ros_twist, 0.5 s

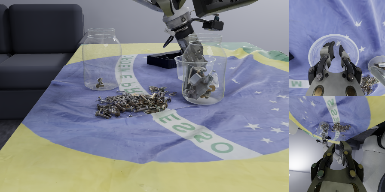R 447 -256 243, 4 61 -79, -95 -22 -21, 13. L 619 251 33, 45 1 -89, 23 -97 11, 12. Camera 371 -774 266, 7 95 -29, 100 -7 0

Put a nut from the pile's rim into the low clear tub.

right_twist: {linear: {x: 0.000, y: 0.000, z: 0.000}, angular: {x: 0.00, y: 0.00, z: 0.00}}
right_gripper: {position: 0.015}
left_twist: {linear: {x: -0.029, y: -0.015, z: 0.059}, angular: {x: 0.05, y: 0.02, z: -0.19}}
left_gripper: {position: 0.011}
